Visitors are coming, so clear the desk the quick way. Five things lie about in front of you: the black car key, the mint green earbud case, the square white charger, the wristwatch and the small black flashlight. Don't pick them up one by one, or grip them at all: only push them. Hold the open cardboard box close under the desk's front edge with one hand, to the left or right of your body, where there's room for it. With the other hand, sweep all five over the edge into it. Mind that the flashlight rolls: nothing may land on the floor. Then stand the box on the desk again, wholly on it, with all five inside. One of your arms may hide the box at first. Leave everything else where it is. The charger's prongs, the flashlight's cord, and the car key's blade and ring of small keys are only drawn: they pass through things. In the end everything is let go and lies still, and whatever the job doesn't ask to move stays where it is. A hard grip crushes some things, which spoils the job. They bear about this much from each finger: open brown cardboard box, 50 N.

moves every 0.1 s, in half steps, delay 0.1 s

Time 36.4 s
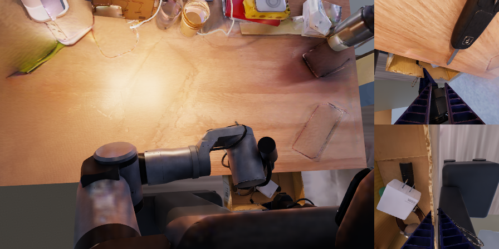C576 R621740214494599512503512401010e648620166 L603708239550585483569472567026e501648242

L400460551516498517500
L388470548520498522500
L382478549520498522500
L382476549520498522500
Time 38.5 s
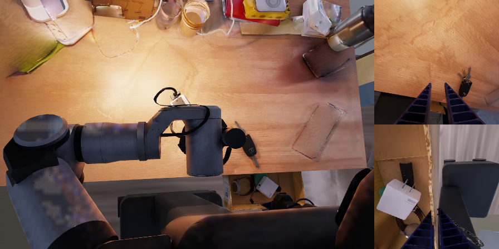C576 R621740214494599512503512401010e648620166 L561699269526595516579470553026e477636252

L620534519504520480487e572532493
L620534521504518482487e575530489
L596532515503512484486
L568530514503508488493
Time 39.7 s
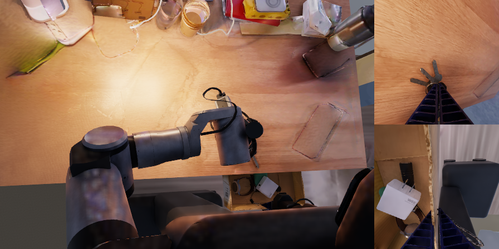C576 R621740214494599512503512401010e648620166 L595716269545588515580453538005e499645248

L538500414490506497500e521510486
L536500414486510495500
L533500423481512490500
L531502421477514488500
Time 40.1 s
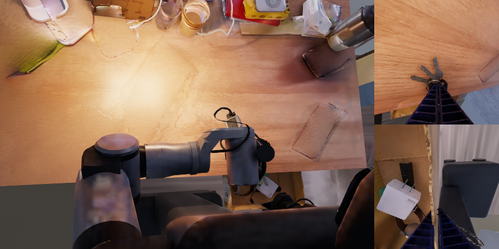C576 R621740214494599512503512401010e648620166 L603715252550587503580453537005e502647245

L526504433477512488500
L526502435477510488500
L514490457483504493500
L509478469492502497500
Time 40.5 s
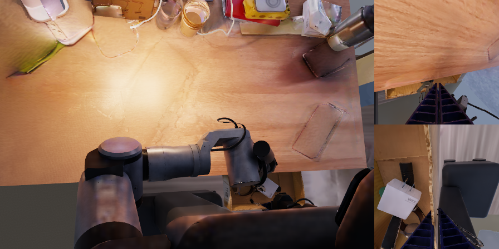C576 R621740214494599512503512401010e648620166 L608715241555582488579452538005e503647244

L486456501
L465444529
L425454555509496515500
L399468557519494530500e456468542
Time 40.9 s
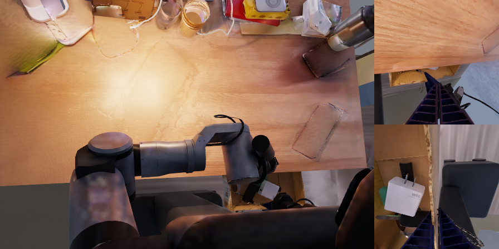C576 R621740213494599512503512401010e648620166 L602707243554583487580454539005e498645247

L383474557523496534500
L377476556525498534500
L377480556523496532500
L382480553521496530500
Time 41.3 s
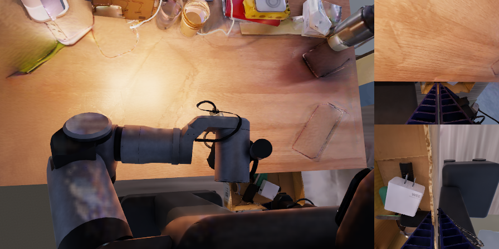C576 R621740213494599512503512401010e648620166 L577703254532595502588470536005e489639254

L411486540516498523500e470484505
L440488530511498515500e482492502
L473494511505498508500
L492498505
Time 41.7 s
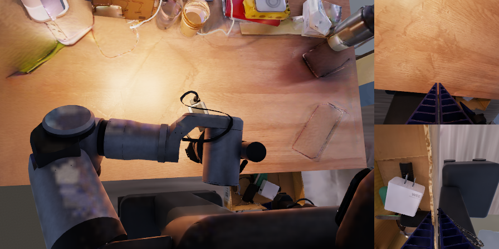C576 R621740214494599512503512401010e649619166 L560700262517598513591480535005e483635256

hold
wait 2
R510500479500498502491
R520500460
R535494441498496500491
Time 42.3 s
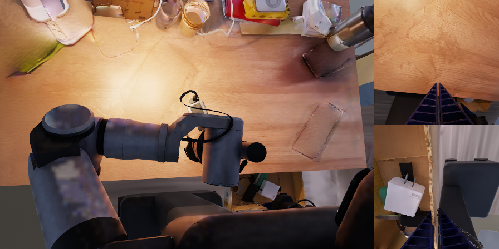C576 R622740212493599513504514401010e650617166 L561700262517598513591480535005e483635256

R537484442
R545450464
R549420483
R549402504
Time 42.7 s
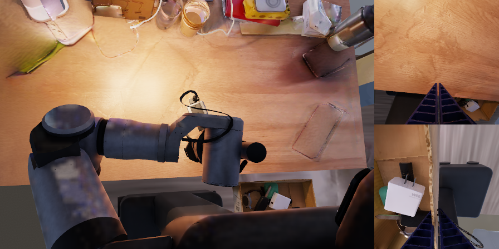C576 R631730203493599512505513401010e657603165 L561700262517598513591480535005e483635256

R548398502
R550396501
R550396501
R540418516
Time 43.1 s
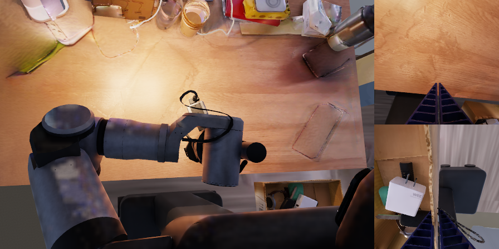C576 R640712204493599513505513401010e665584169 L561700262517598513591480535005e483635256

R529440529
R512472569
R503494596
R497502621
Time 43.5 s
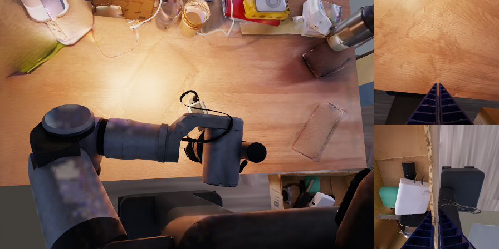C576 R645702213493599512504512401010e671573179 L561700262517598513591480535005e483635256

R495502621
R495502621
R497504619
R500506608
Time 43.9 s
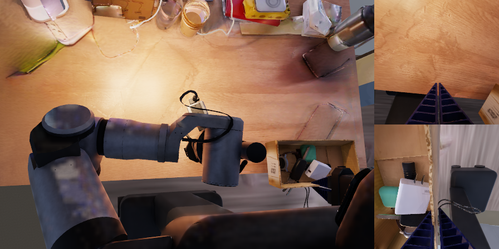C576 R643703237492599512504512401010e678583193 L561700262517598513591480535005e483635256

R501506598
R503516560
R505526532
R505532506
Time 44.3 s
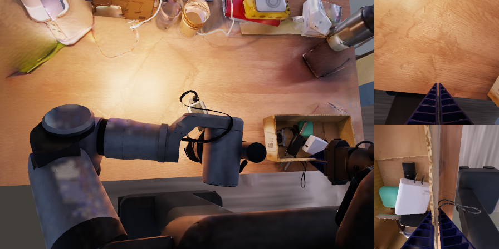C576 R643706253492599512505513401010e681592203 L561700262517598513591480535005e483635256

R504530504
R504518502
R504506500
R504502502
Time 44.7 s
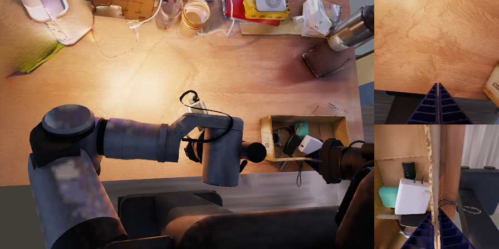C576 R643709254492599512505513401010e680597203 L561700262517598513591480535005e483635256

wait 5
R504500500502500500514
R504500500502500500513
R504500500500500500510
R502502498
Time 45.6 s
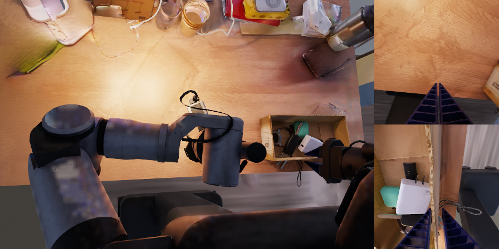C576 R643709254492599513505514401022e680596203 L561700262517598513591480535005e483635256

hold
hold
R501472494
R503442492
R505434493500498500505
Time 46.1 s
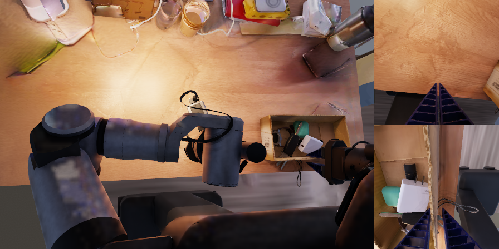C576 R644704253493599513505514401022e680590203 L561700262517598513591480535005e483635256

R509442491500498500505
R525440492500500500522
R537436491500500500520
R540446494500500498522
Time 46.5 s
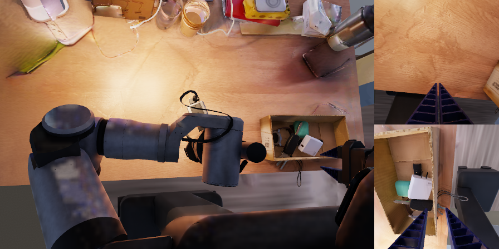C576 R648691251492599513506514401044e680576202 L561700262517598513591480535005e483635256

R534456497500502498512
R516476501500502500507
R506492501
R500500498
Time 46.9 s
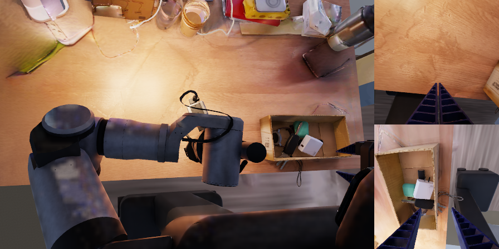C576 R652686251492599513505513401057e678572196 L561700262517598513591480535005e483635256

hold
hold
hold
hold
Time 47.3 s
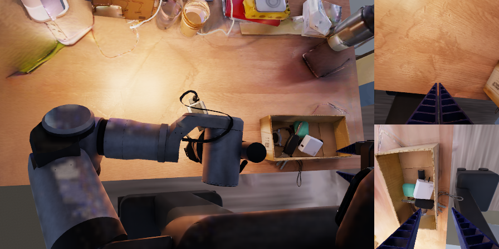C576 R652686251492599513505513401057e678572196 L561700262517598513591480535005e483635256

hold
hold
hold
hold
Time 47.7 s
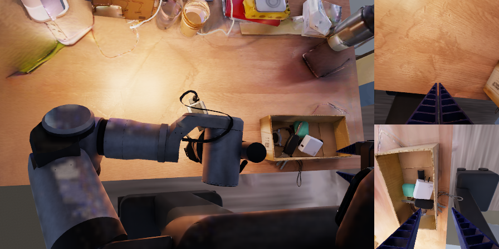C576 R652686251492599513505513401057e678572196 L561700262517598513591480535005e483635256

hold
hold
hold
hold
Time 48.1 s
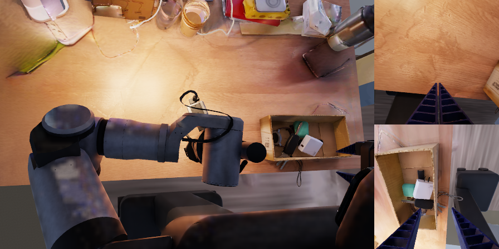C576 R652686251492599513505513401057e678572196 L561700262517598513591480535005e483635256

done
